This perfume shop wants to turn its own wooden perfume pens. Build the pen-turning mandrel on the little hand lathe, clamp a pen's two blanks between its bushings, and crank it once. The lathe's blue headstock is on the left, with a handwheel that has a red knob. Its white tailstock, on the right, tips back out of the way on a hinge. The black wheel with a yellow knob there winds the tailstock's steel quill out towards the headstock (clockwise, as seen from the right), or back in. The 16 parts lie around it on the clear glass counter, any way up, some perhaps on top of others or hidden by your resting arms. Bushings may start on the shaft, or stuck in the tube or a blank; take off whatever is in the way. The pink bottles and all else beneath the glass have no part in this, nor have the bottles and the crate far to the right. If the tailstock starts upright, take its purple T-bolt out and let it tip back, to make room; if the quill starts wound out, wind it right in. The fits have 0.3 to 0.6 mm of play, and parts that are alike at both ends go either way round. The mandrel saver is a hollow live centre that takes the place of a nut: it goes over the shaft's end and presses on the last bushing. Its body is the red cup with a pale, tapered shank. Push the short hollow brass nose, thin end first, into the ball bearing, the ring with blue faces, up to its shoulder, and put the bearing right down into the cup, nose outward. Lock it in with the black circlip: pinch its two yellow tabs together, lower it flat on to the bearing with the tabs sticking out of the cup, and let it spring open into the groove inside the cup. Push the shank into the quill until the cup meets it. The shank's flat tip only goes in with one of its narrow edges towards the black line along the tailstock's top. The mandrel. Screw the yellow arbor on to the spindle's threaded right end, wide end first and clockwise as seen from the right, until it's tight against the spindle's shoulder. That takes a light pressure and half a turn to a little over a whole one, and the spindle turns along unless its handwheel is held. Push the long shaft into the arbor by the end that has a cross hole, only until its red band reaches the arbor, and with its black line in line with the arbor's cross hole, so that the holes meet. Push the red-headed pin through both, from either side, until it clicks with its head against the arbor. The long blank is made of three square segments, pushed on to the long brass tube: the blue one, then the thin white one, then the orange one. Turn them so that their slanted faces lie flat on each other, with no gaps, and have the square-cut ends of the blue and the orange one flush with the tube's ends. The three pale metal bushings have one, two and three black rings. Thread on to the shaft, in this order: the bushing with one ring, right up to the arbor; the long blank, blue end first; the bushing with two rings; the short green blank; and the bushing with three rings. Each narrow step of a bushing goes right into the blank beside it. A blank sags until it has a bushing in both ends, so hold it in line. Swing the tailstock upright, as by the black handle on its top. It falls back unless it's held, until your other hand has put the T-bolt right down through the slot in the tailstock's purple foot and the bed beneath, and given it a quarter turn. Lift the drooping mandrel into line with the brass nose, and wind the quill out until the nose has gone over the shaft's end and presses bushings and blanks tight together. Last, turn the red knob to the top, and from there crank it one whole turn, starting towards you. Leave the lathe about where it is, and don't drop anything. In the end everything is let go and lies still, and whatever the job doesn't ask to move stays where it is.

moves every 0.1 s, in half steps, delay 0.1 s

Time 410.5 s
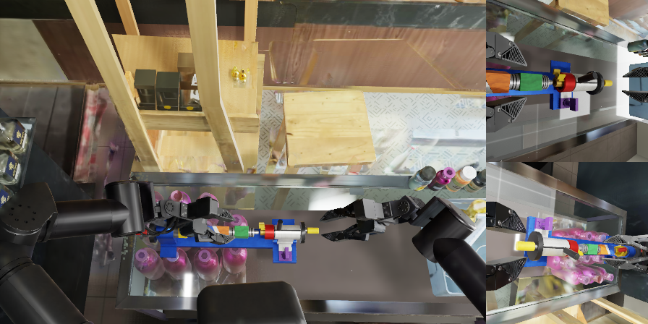C567 R560798328432573500495495600034e628716253 L496806327569572500500500400045e395702296

R504512500492506505500
R501508497
R500504496
R498504497
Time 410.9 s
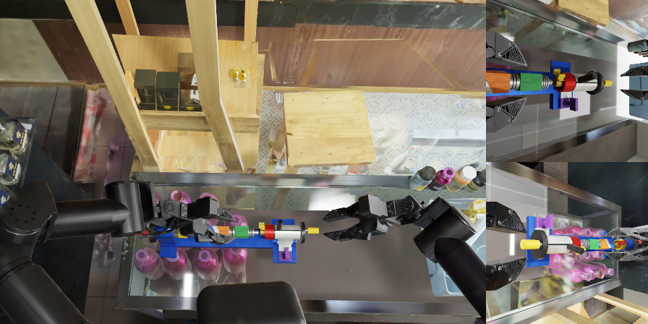C567 R561799328430571500500500600034e627718253 L496806327569572500500500400045e395702296

R498502497
R498502497
R498502497
R498502497
R498502497
R498502497
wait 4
R493508500 L507508500
R484516501 L513516499502502499500
R477526501 L521526499
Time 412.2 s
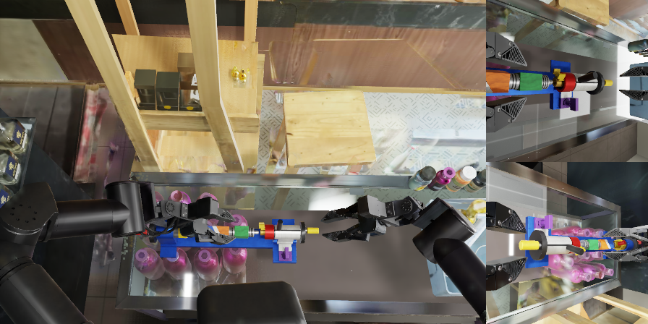C567 R560800328429571500500500600034e627719253 L497807327569572500500500400045e396703297

R474528500 L523530499
R477526501 L523526499
R481522500 L523520499
R486518500 L520516502
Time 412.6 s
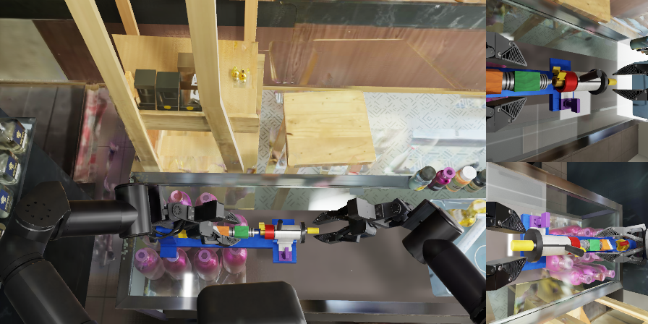C567 R555805328429570500500500600034e625723254 L500812327569572500499501400045e400706299

R487516501 L519516500
R494510502 L512510500
R498504501 L507504500
R503502501499502498466 L504500502500502500460
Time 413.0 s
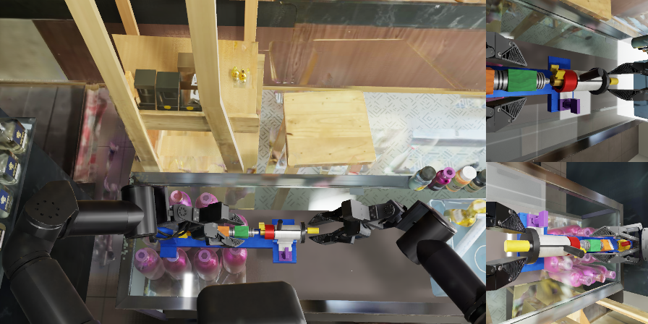C567 R553807328429570500500500600034e624725255 L503814327569572500499501400045e402708300

R503502501499502498466 L504500502500502500460
R501500502500500500475 L502498503502500499465
R502500499500500500484 L502498503502500499472
R502500499500500500484 L501498502502500499471
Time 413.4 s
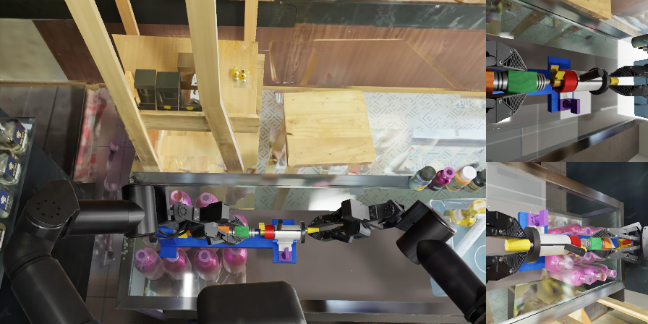C567 R553808328429571500501500600017e624725255 L503815327569572500498501400030e403708300

R502500499500500500484 L503500501500500500471
hold
hold
hold
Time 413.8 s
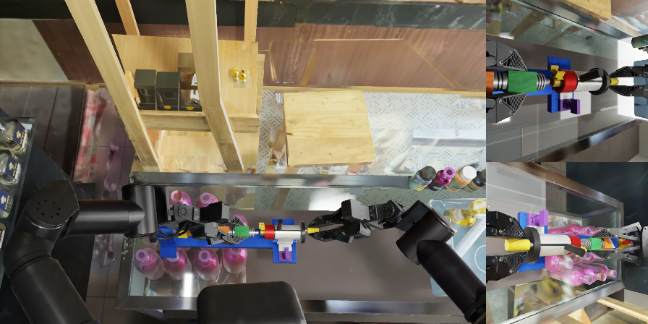C567 R553808328429571500501500600017e624725255 L503815327569572500499501400030e403708300

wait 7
R501500509 L498494501
R501500516 L499490503
R501504521 L499492503
R502508522 L499494503
R501512521 L500496500
